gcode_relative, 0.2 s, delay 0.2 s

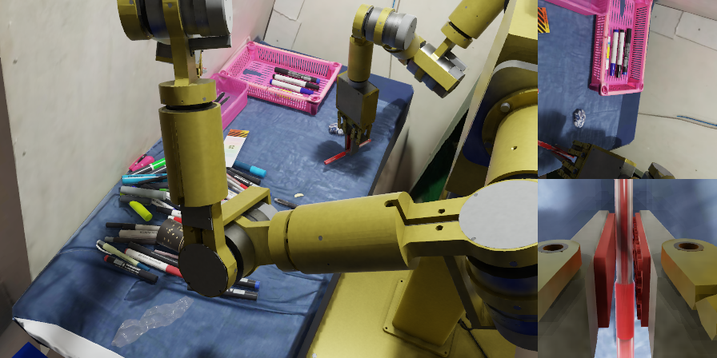R 299 -112 42, -4 -7 -100, -85 52 0, 8. L 530 135 409, 28 -74 -61, 11 -61 79, 82. Camera 119 747 865, 29 -61 -74, -91 -43 0

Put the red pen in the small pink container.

T1 G91 G1 X36.5 Y-1.7 Z25.3 A0.1 B-2.2 C2.6 S5.0
T2 G91 G1 X0.0 Y0.0 Z0.0 A0.0 B0.0 C0.0 S82.9
